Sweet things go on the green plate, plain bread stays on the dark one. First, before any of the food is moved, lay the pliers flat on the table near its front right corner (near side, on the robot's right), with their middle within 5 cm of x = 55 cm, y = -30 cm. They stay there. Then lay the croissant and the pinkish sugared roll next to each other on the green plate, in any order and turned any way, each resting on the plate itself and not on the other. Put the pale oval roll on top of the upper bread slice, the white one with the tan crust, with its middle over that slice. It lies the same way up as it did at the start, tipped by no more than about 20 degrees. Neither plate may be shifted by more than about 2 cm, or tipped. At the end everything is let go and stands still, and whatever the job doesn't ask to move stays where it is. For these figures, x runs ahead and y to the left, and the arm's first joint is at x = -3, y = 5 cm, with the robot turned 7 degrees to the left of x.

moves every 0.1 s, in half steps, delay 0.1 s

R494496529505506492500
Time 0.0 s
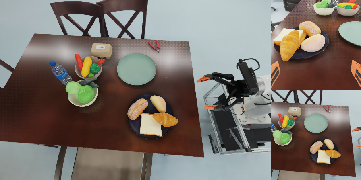C563 R578666329405531496495498600144

R489490557511510483500
R481468566509512485500
R482466568507512483500
R483466566506510481500
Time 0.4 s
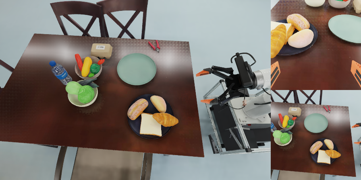C563 R577666342411545506502491600144

R482462568506512481500
R482462568502510480500
R481464564500508478500
R482468570500508474500
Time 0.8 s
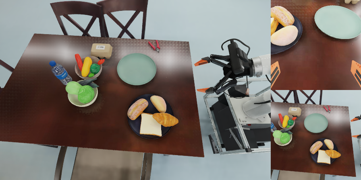C563 R575661354419557512506488599144

R481470566496506474500
R480470570494506474500
R480474568492504475500
R484482544495502486500
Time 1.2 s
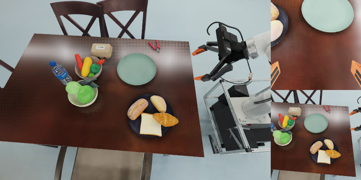C563 R572656367433573513508489599144

R485488537495502488500
R491496537493502483500
R485490541493502485500
R489494531495500488500
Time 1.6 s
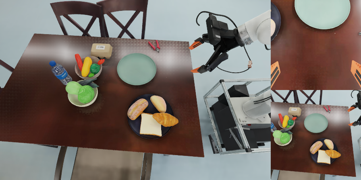C563 R570654375442581510508493599144

R490498523495500490500
R492504519493500493500
R492504519493500493500
R495504516495500492500
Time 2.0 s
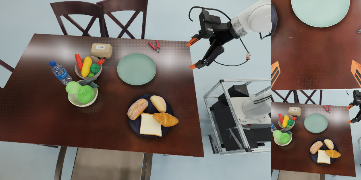C563 R569654379448585506507497600144

R493502513
R495504512498500494500
R497504510496500494500
R495504512498500494500
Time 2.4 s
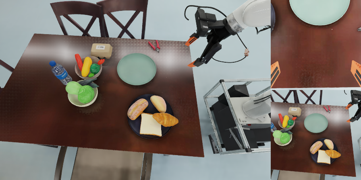C563 R568655382452587504506499600144

R497502508
R496500504
hold
hold
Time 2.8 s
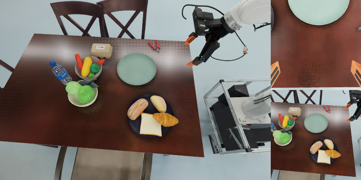C563 R568655383453588503506500600144

hold
R488506523498512498500
R476512546498526498500
R468518555498530498489
R466518555498530498489
R465520557498530496483
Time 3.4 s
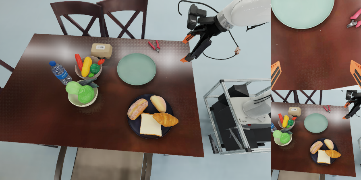C563 R564658392456589510525501597138

R465522557498530496489
R466524555498530496484
R466526555498530496489
R466526555498530496484
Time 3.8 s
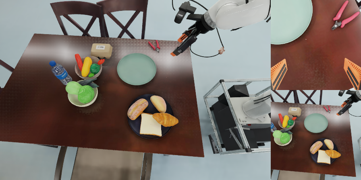C563 R557662405462591519548502588118

R466528555498530496489
R466528555498532498487
R466528555498532498492
R468530555498530496495
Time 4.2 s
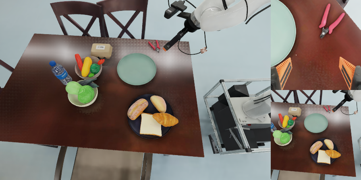C563 R551667416469592526567502574101

R466532555498530496500
R466532555498530496500
R468532555498530496500
R479520534498518498500
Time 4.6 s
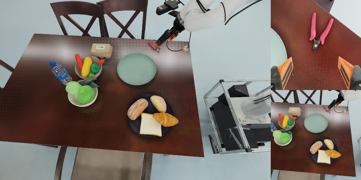C563 R545673428478593530583501556099

R482520528498516498500
R481520532498520498500
R481524534500518498500
R488514519500510500500
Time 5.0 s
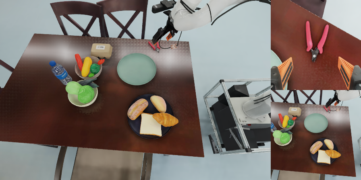C563 R541677434484594531590501544099

R491512515500506500500
R491512517498506500500
R491514515498506498500
R493510513
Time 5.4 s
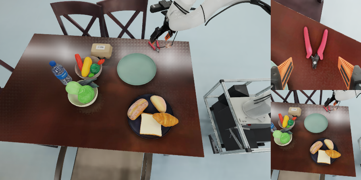C563 R539680438486594532592500539099

R493508509500504500500
R495508508
R495508508500504500500
R497508508
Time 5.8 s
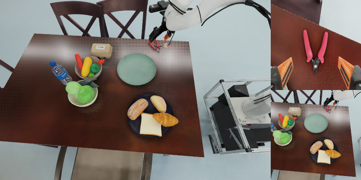C563 R538682440487594532593500536099

R497508508500504500500
R499504506
hold
hold
